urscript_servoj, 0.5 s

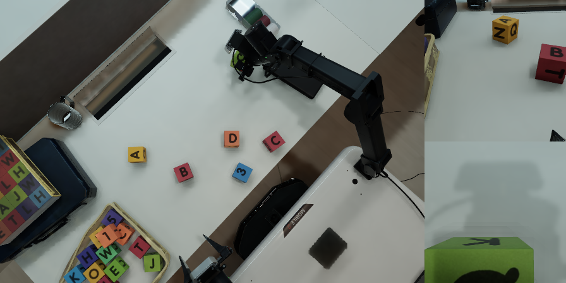R joints 4 129 111 -41 -5 -10, 556 -253 61, 47 12 -87, 25 -97 0, 44. L joints -1 3 1 -10 4 3, 241 288 111, 96 -8 -25, -8 -100 -2, 88. Camera 321 131 1059, 11 -11 -99, -71 -70 0
servoj([0.0662, 2.2499, 1.9319, -0.7214, -0.0879, -0.1786]) # right
rq_move(128) # right
servoj([-0.0131, 0.0569, 0.0243, -0.1722, 0.0659, 0.0458]) # left
rq_move(0) # left

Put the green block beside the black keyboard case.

servoj([0.0702, 2.2925, 1.8952, -0.6427, -0.0856, -0.1757]) # right
rq_move(255) # right
